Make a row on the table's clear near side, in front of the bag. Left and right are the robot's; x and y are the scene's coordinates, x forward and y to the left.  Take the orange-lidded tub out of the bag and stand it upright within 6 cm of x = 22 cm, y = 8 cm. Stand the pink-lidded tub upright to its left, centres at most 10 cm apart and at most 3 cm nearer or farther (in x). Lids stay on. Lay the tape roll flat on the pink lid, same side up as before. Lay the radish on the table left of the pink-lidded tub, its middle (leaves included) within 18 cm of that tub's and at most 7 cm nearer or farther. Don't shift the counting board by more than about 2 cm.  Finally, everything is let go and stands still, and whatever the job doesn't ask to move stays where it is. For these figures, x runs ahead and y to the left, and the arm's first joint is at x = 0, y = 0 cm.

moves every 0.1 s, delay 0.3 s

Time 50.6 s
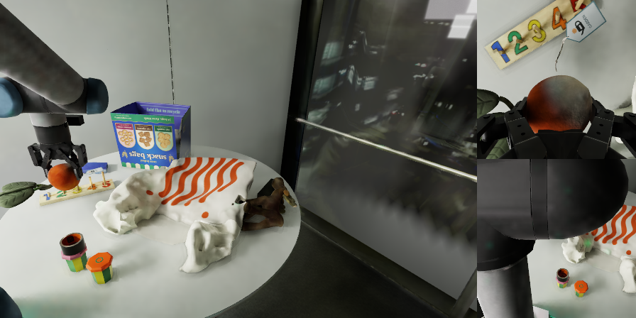C526 R383599407500600499600501509066

R513552461501494500490
R508552477500497500490
R505538488
R503525494
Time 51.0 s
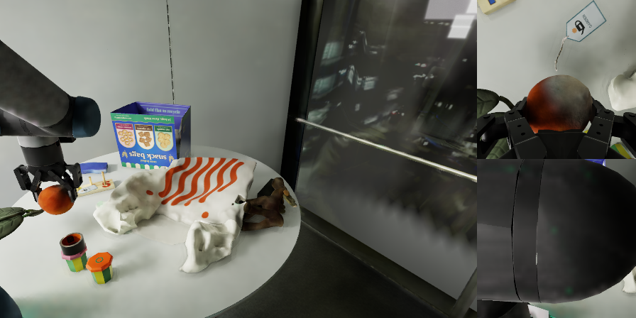C526 R389607389500600499598501518066

R502514497
R502506499
R501502500
hold
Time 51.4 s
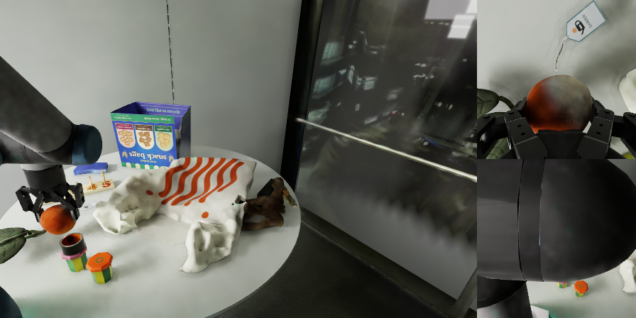C526 R390616386500600499598501519066

R501498501
R500497501
R500497501
R500497501
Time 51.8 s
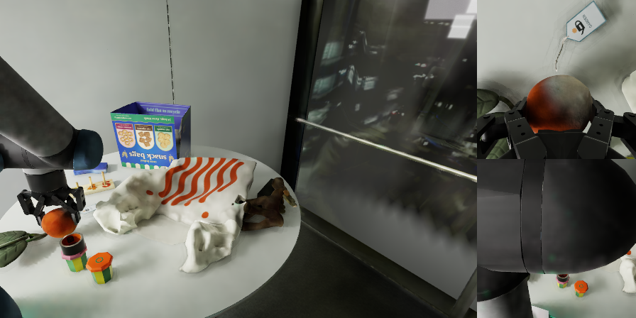C526 R390617386500600499598501519066

R500497501
R500498501
hold
hold
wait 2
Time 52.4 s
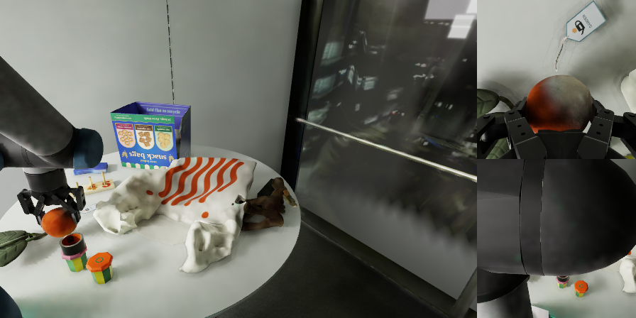C526 R390617386500600499598501519066

R500507500501500500490
R500513501502500501490
R500515500
R500515499
R500512498500500500519
R499509497500500500519
R499506497499500500519
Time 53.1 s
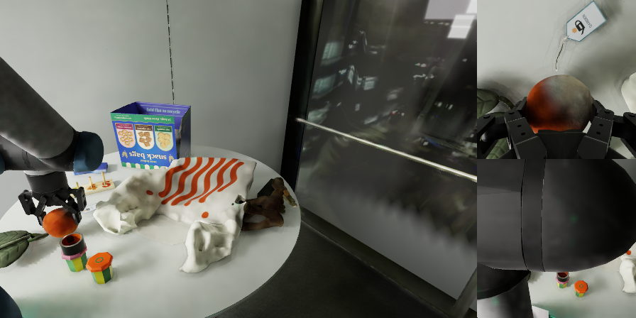C526 R390618387499600501598501519066

R499505497499500500519
R499504497499500500515
R499504497
R499503497
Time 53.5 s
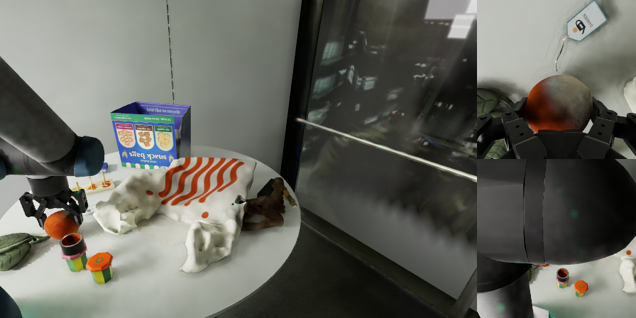C526 R390620387499600501598501519085

R500502498
R500501498
hold
hold
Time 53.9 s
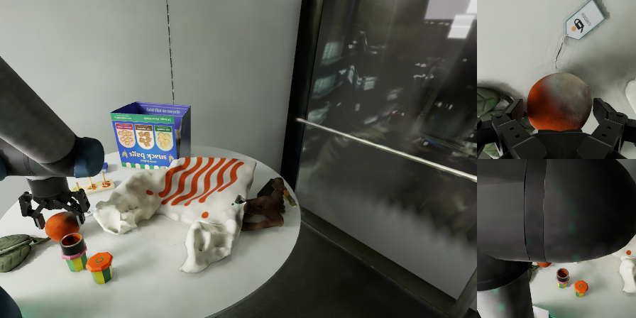C526 R390620386499600501598501519085

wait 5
R500490501
R500480501
R500462501
R500446501
R500430502
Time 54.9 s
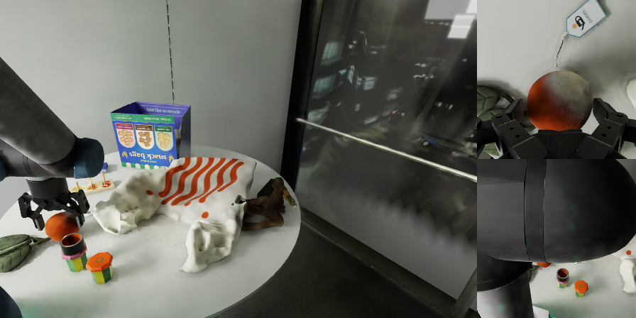C526 R390620386499600500598501519085

R500418501
R500414501
R500414501
R500425501
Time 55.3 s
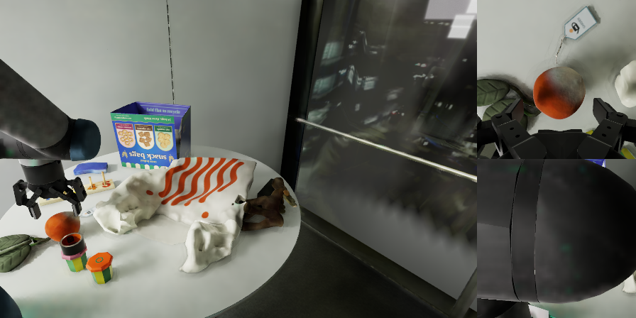C526 R390607386499600500598501519085

R500436501
R500455501
R500471501
R500483501
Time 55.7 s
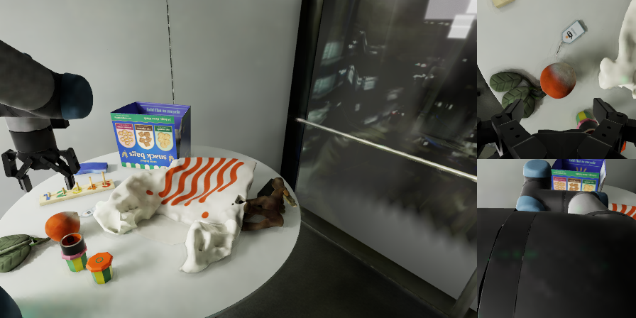C526 R390588386499600500598501519085

R500491501
R500495501
hold
hold
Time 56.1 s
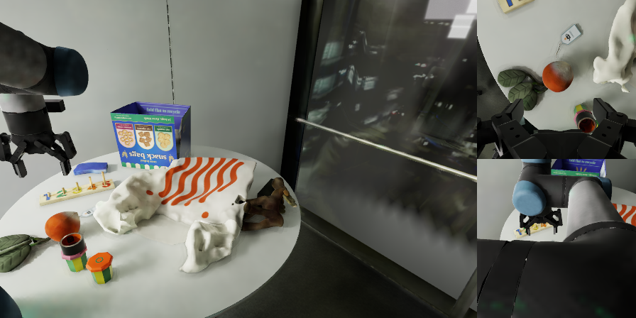C526 R390581386499600500598501519085

R500502500
R500503500
R500503500
R500503500
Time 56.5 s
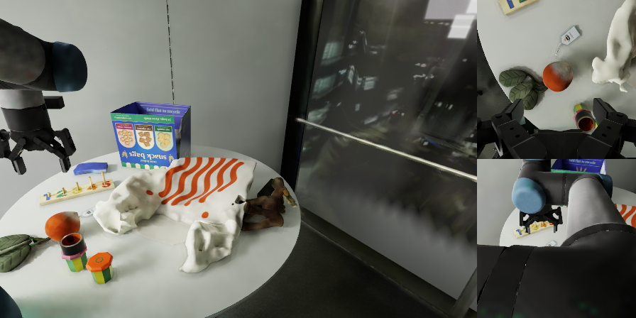C526 R390580386499600501598501519085

R500503499
R500503499
R500502499
hold
hold
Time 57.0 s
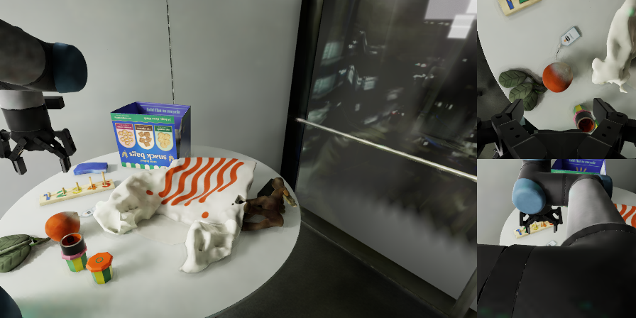C526 R390580386499600501598501519085

hold
hold
hold
hold
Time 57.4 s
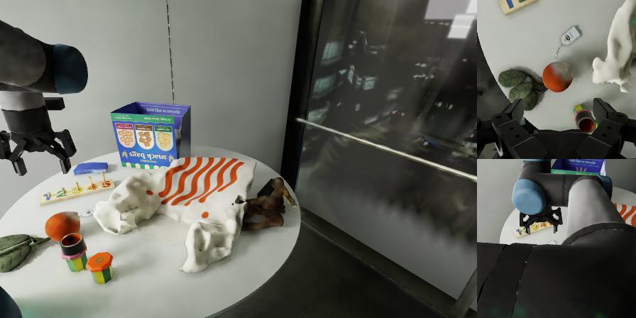C526 R390581386499600500598501519085

hold
hold
hold
hold
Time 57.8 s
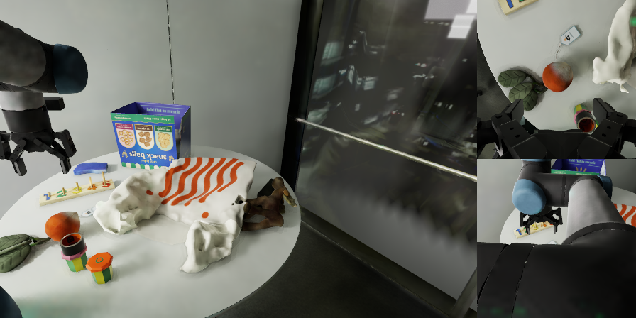C526 R390581386499600500598501519085

hold
hold
hold
hold
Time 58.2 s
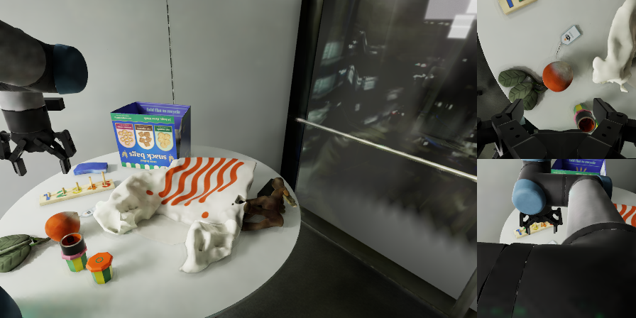C526 R390581386499600500598501519085

done
